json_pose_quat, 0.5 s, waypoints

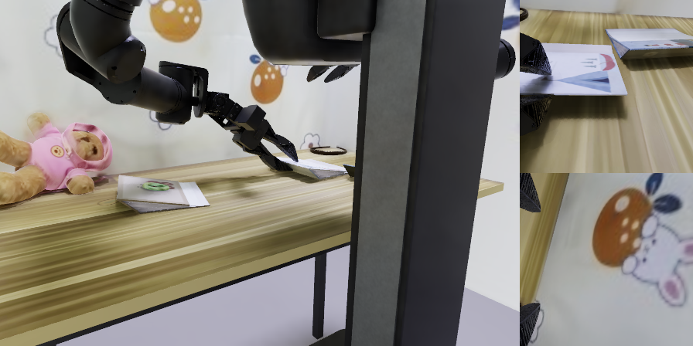R 381 -323 226, 78 25 -57, 29 -96 -3, 92. L 256 -144 27, -21 -75 -62, -1 64 -77, 21. Camera -481 440 240, 81 -53 -24, -55 -83 0
{"right": {"position": [0.381, -0.323, 0.226], "rotation": [0.078, -0.878, -0.122, -0.456], "gripper": 0.092}, "left": {"position": [0.256, -0.144, 0.027], "rotation": [0.098, -0.039, -0.900, 0.424], "gripper": 0.021}}

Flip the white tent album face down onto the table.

{"left": {"position": [0.255, -0.144, 0.042], "rotation": [0.100, -0.044, -0.899, 0.423], "gripper": 0.000}}
